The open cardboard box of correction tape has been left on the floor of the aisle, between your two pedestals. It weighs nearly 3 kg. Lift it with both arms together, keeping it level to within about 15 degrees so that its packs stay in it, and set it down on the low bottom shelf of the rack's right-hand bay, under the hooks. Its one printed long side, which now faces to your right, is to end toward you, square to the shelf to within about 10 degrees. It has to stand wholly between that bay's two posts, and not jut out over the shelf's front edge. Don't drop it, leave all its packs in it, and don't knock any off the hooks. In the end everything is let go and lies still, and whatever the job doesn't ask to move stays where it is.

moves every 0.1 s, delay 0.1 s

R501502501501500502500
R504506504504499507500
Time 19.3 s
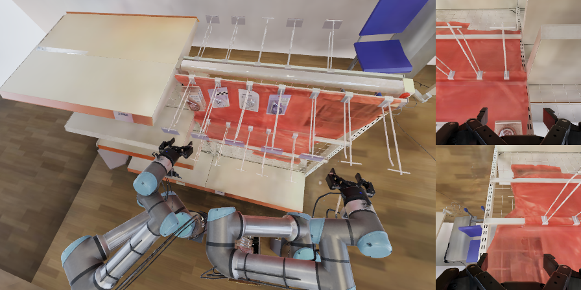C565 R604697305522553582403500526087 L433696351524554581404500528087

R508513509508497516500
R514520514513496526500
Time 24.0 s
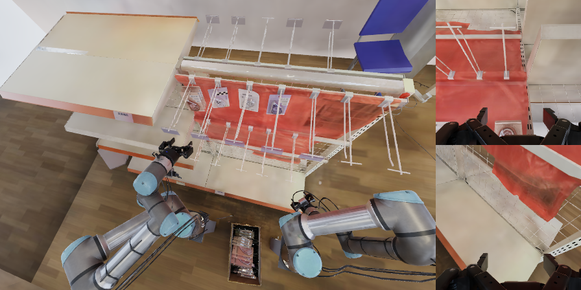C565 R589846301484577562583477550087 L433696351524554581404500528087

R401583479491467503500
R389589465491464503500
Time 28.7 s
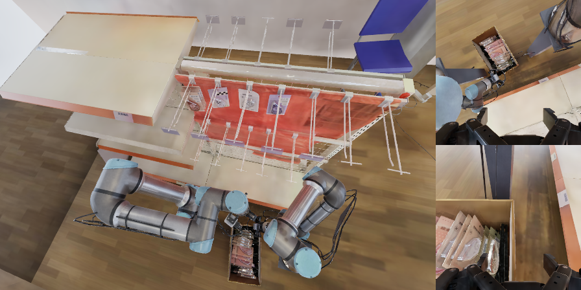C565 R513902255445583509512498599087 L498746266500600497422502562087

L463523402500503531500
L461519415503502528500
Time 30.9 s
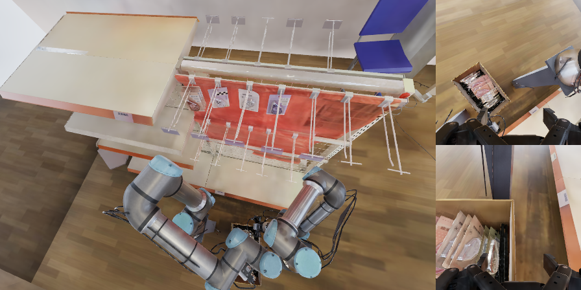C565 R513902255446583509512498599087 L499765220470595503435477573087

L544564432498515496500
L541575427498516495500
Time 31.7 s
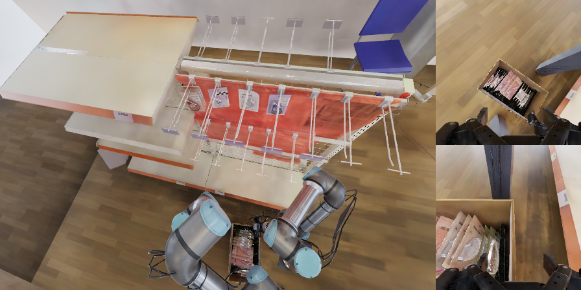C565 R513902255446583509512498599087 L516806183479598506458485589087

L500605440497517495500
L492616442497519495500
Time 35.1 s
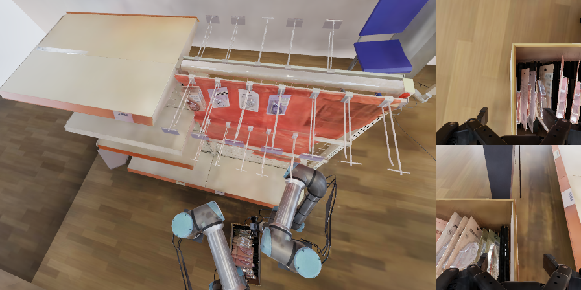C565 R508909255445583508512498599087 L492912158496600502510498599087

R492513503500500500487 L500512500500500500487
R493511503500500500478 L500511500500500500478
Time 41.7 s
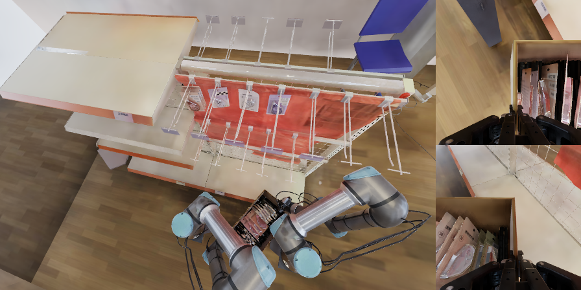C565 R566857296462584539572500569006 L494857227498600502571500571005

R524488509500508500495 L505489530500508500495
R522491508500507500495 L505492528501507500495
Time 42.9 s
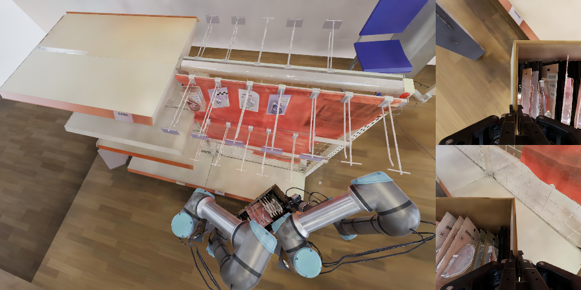C565 R579853300469584545583501556006 L497854245498600503581500558005

R517503507500506499495 L505504525501506499495
R517503507500506499495 L506504525501506499495
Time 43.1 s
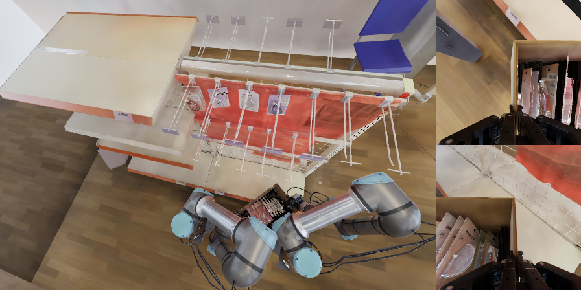C565 R582854301470584546585501553006 L498854249498600503584500555005

R517503507500506499495 L506504525501506499495
R517503506500507499495 L506504525500506500495
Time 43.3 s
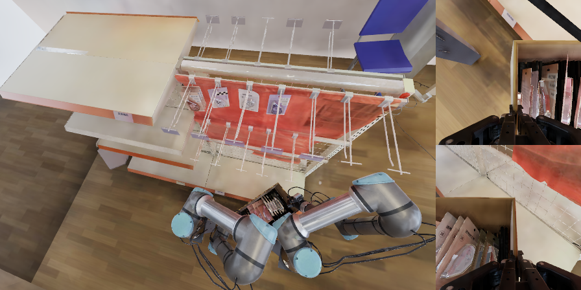C565 R584854301472584547586501551006 L499855252498600503585500553005

R517503506500507500495 L506504525500506500495
R517503506500507500495 L506504525500506500495
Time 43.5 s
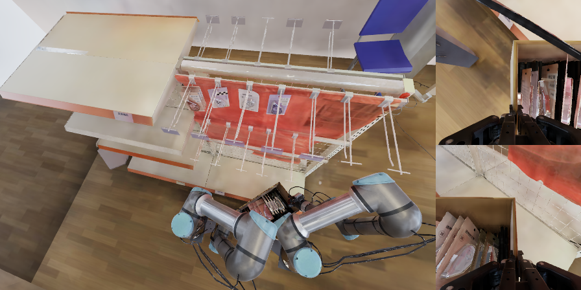C565 R586855302473584547587500549006 L499855255498600503586500551005

R516503506500506500495 L506504525500506500495
R515503506500506500495 L506504525500506500495
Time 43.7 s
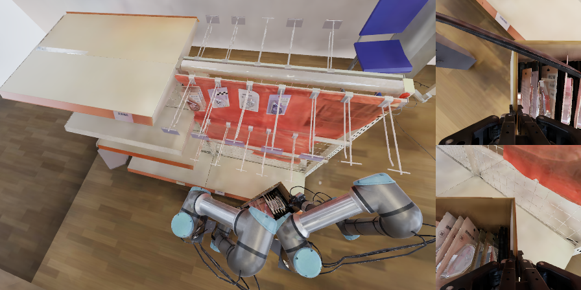C565 R587855303474584548589501546006 L500856257498600503588500548005

R515503506500506500495 L506505525500506500495
R515504506500506500495 L506505525501506500495
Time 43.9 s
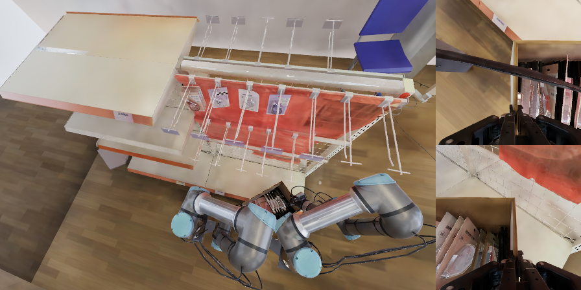C565 R589855303476584549590501544006 L500856260498600503589500546005

R515504506500506500495 L506505525501506500495
R515504505500506500495 L506505525501506500495
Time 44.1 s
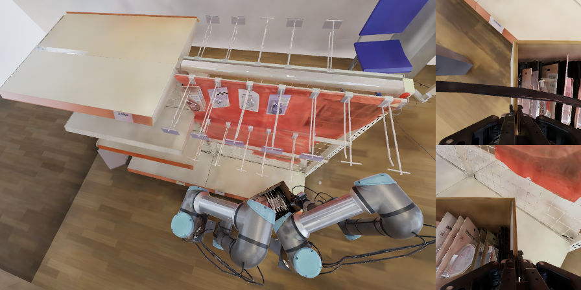C565 R590856304476584549591501542006 L501856263498600503590500544005

R515504505501506500495 L506505525500506500495
R515504505501506499495 L506505525500506500495
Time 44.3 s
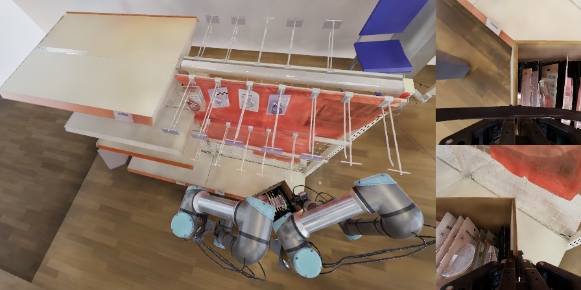C565 R593856304478584550592501539006 L502857266498600503591500541005

R514504505501506499495 L506505525500506499495
R514504505500506499495 L507505524500506499495
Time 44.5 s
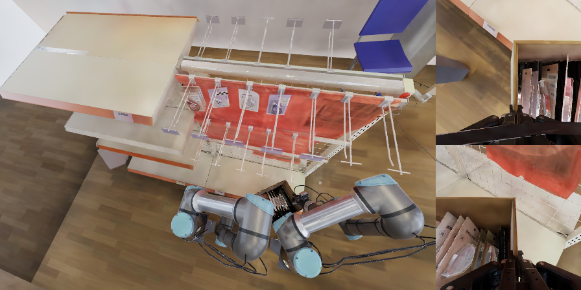C565 R594857305479584550593501537006 L502857269499600503592500539005

R514504505500506500495 L507505524500506499495
R514505505500506500495 L508505524500506500495
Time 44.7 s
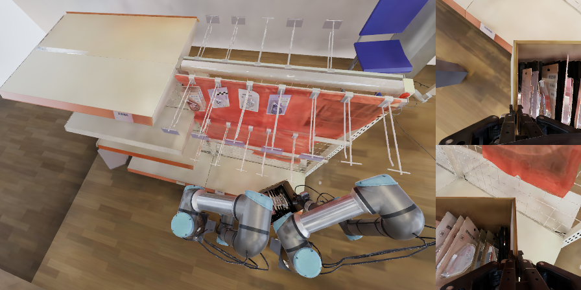C565 R596857305481584551594500535006 L503858272499600503593500536005

R514505505500506500495 L508505524500506500495
R514505505500506500495 L508505524500505500495
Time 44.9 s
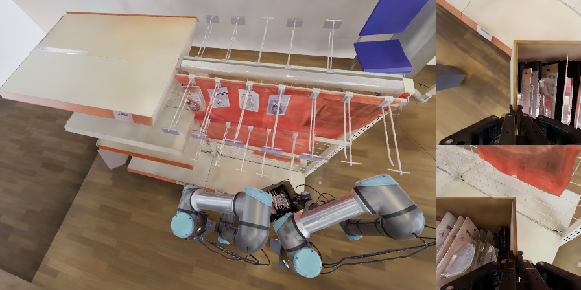C565 R597858306482584551594500533006 L504858274499600503594500535005

R514505505500506500495 L507505524500505500495
R514505505500506500495 L508505524500505500495
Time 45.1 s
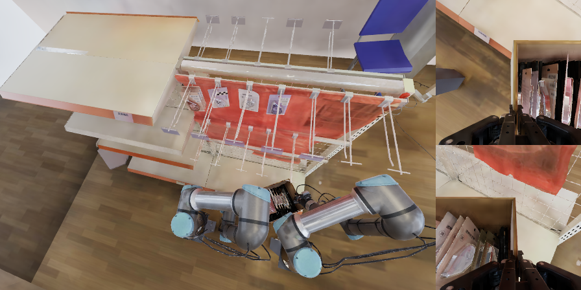C565 R599858306483584552595501530006 L505859278499600503595500532005

R513505505500506500495 L508505524500506500495
R513505505500506500495 L508505524501506500495
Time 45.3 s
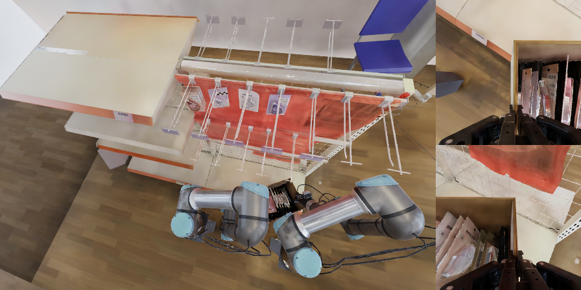C565 R600859307484584552596501528006 L505859280499600503595500530005

R513505505500506500495 L508505524501506500495
R513505505500506499495 L508506523500506500495
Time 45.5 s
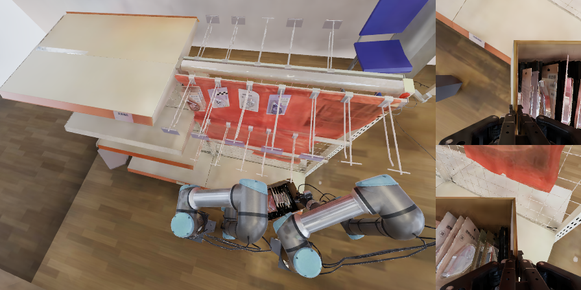C565 R602859307485584552597501526006 L506860282499600503596500528005

R513505505500506499495 L508506523500505499495
R513506504500506499495 L508506523500505499495
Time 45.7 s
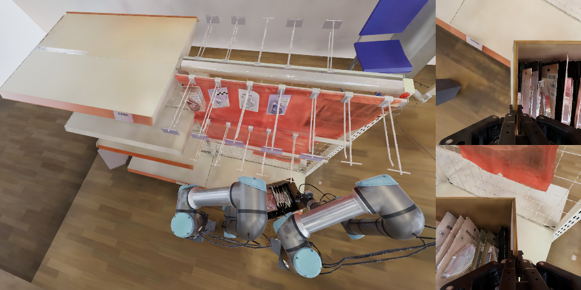C565 R603860308487584553597501523006 L507861286499600503597500525005

R512506505500506500495 L508506523500505499495
R512506505500506500495 L509506523500505500495
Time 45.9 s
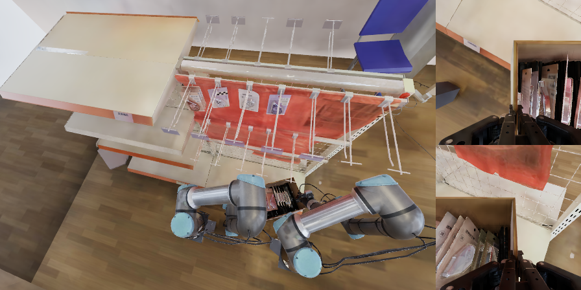C565 R605861308488584553598501520006 L508861289500600503597500523005

R512506505500506500495 L509506523500506500495
R512506505500506500495 L509507524500506500495
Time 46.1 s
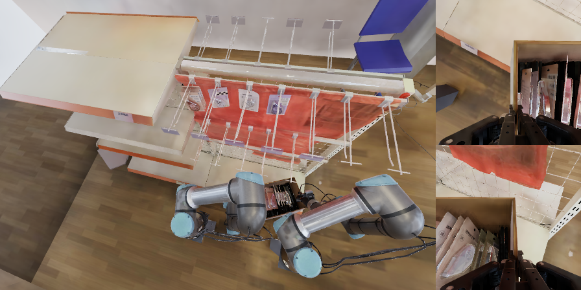C565 R606861308489584553598501519006 L509862291500600503598500521005

R512506505501506499495 L509507524500506500495
R512506505501506499495 L509507523500506500495
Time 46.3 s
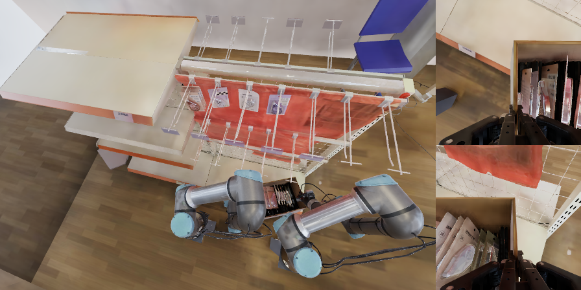C565 R608862309491584553599501515006 L510863294500600503598500518005

R511506505501505499495 L509507523500505500495
R511506505500505500495 L509507523500505500495
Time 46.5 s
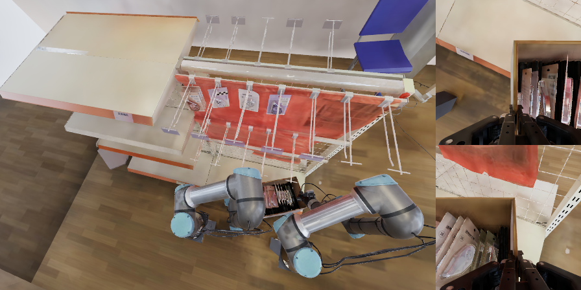C565 R609863309493584554599500513006 L511863297500600503599500515005

R511506505500505500495 L509507523500505500495
R511507505500505500495 L509507523500505500495
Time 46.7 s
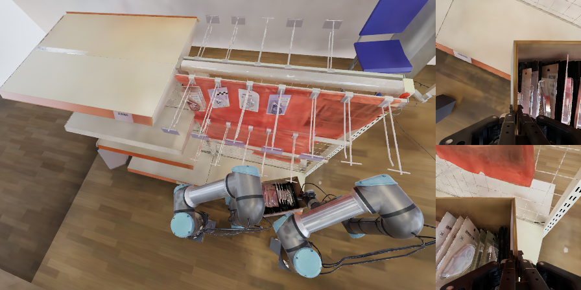C565 R610863310494584554599500511006 L512864300500600503599500513005

R511507505500506500495 L509507523500505500495
R511507505500506500495 L509507523500505500495
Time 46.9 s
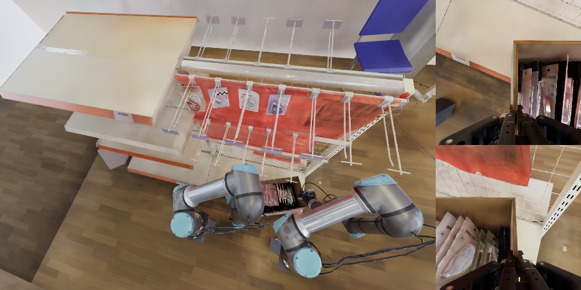C565 R611864310495584554600501509006 L513865302500600503599500511005

R510507505500506500495 L509507523500505500495
R510507505500505499495 L509507522500505500495
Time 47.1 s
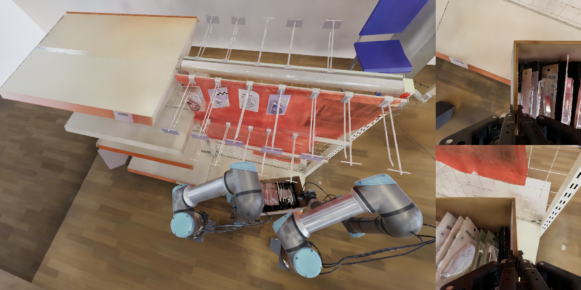C565 R612865311496584554600501507006 L514866304500600503600500509005

R510507505500505499495 L509508522500505499495
R510507505500505499495 L509508522500505499495
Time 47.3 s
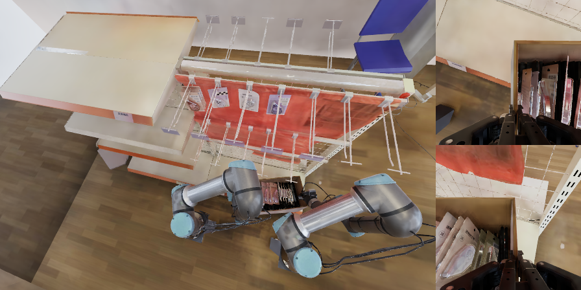C565 R613866311497584554600501504006 L515866307500600503600500507005

R510507505500505499495 L509508523500506499495
R510507505501505500495 L509508522500505500495
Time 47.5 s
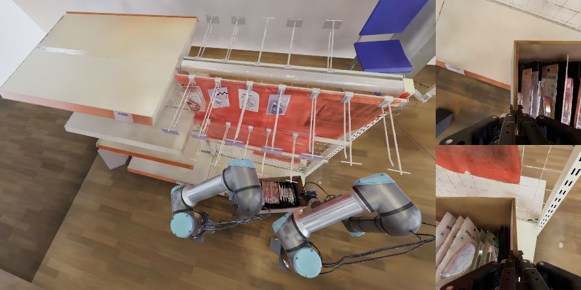C565 R615867311499584554600501502006 L516867310500600503600500505005

R510507505501505500495 L509508522500505500495
R510508505501505500495 L509508522500505500495
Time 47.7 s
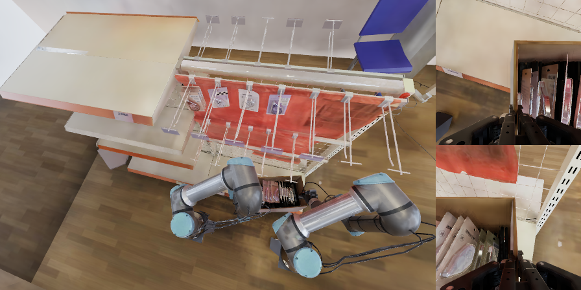C565 R616868312500584554600501500006 L517868313500600503600500502005

R509508505500505500495 L509508522500505500495
R509508505500506499495 L509509522500505500495
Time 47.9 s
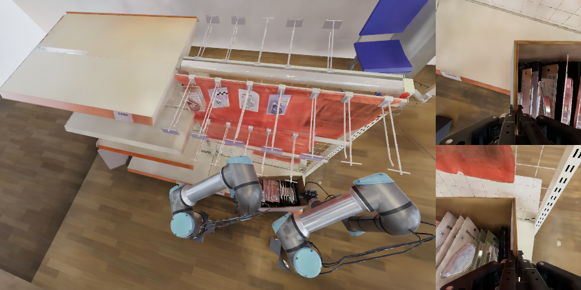C565 R616868312500584554600501498006 L518869315500600503600500501005

R509508505500506499495 L509509522500505500495
R509508506500506499495 L510509522500505500495
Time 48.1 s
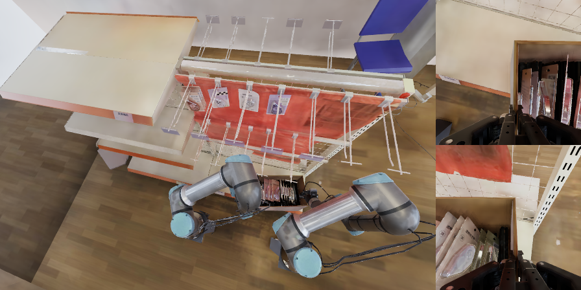C565 R617870313502584554600501495006 L519870318500600503600500498005

R509508506500505499495 L510509522500505500495
R509508506501505499495 L510508522500506500495
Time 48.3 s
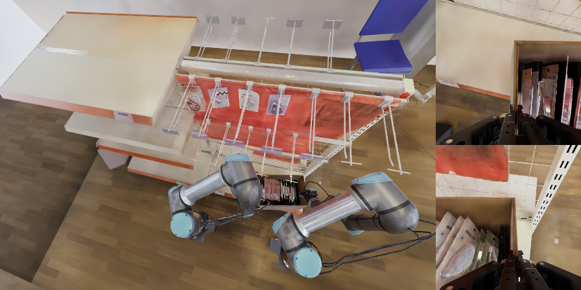C565 R618870313504584554600501493006 L520871321500600503600500496005

R509508506501505500495 L510508522500506500495
R508507505501505500495 L509508522500506500495
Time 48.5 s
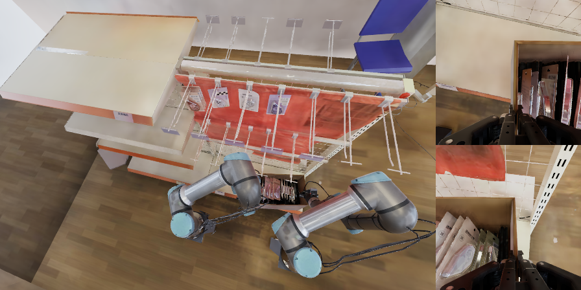C565 R619871314505584554600500491006 L521872323500600503600500493005

R508507505500505500495 L509509522500505500495
R507507505500505500495 L509509522500505500495
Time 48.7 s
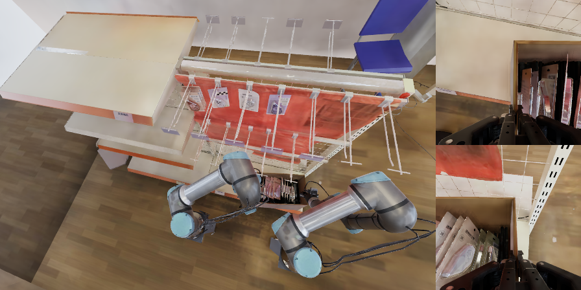C565 R620872314506584554599501488006 L522873326500600503600500491005

R507508506500505499495 L509509522500505500495
R507508506500505499495 L509509522500505500495
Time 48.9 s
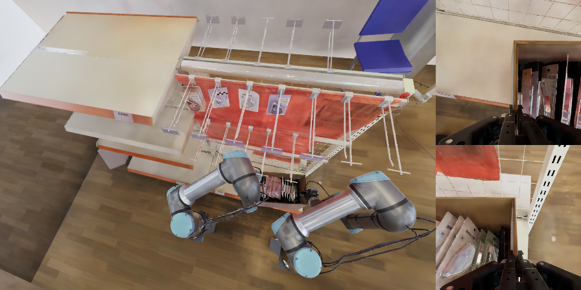C565 R621873314507584554599501486006 L523874329500600503599500489005

R507508506500505499495 L509509522500505500495
R506506505501504499495 L508507517500504499495
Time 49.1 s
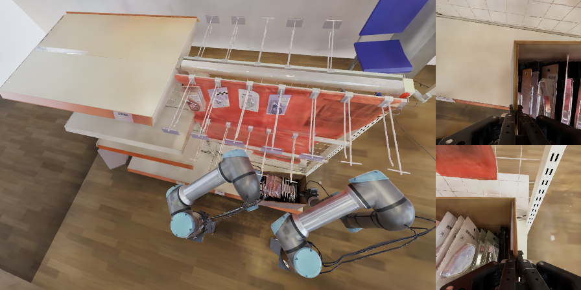C565 R621874315508584553599501484006 L524875331500600503599500486005

R506506505501504499495 L507506516500504499495
R505505504501504500495 L507506514500503499495
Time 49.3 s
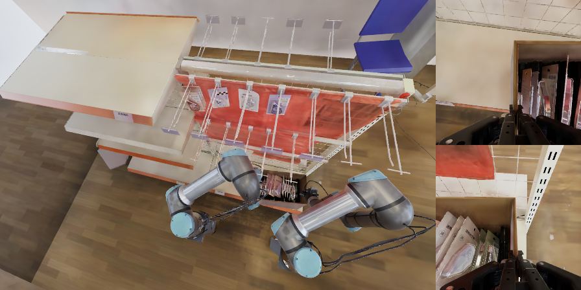C565 R622875315509584553599501483006 L525876333500600503599500485005

R505505504501504500495 L507506514500503500495
R505505504500503500495 L507506513500503500495
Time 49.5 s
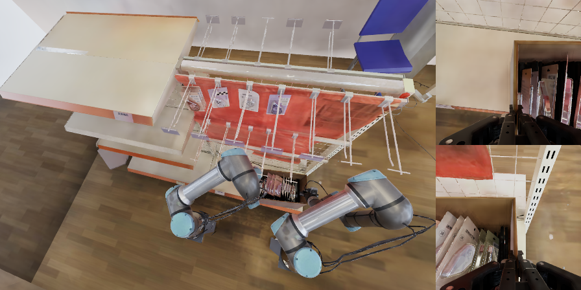C565 R622876315510584553598501481006 L526876335501600504599500484005

R505505504500503499495 L506506513500503500495
R505504504 L506506512
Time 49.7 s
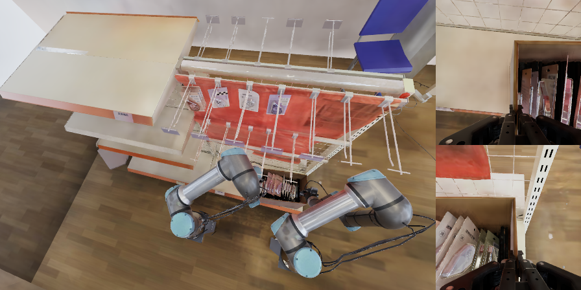C565 R623876316510584553598501479006 L527877337501600504598500482005

R504504504500503499495 L505505511500503500495
R504503504 L505505510
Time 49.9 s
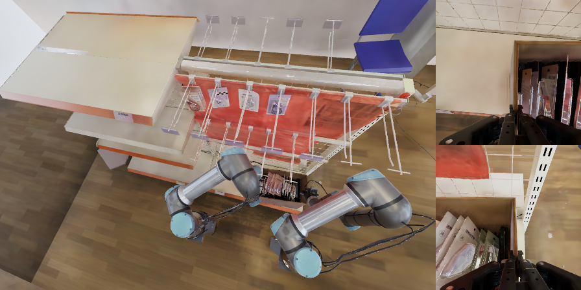C565 R623877316511584553598501478006 L527877338501600504598500481005

R504503504 L504504509
R504502504 L504504508
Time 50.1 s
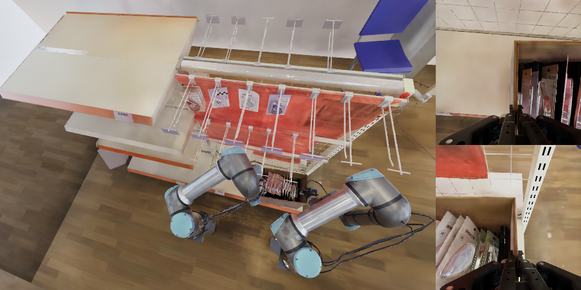C565 R623877316512584553597500477006 L528878339501600504598500480005

R503502503501502500495 L503503507500502500495
R503502503 L503503506
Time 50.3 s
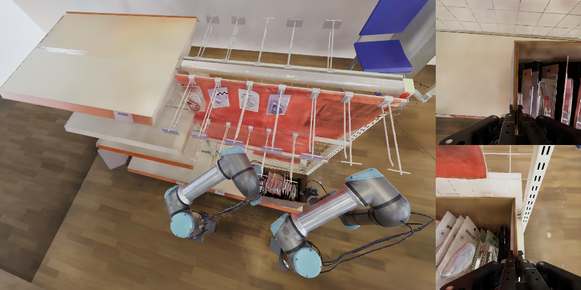C565 R624878316512584553597501477006 L528878340501600504598500479005

R503502503 L503503506
R503502503 L503503505
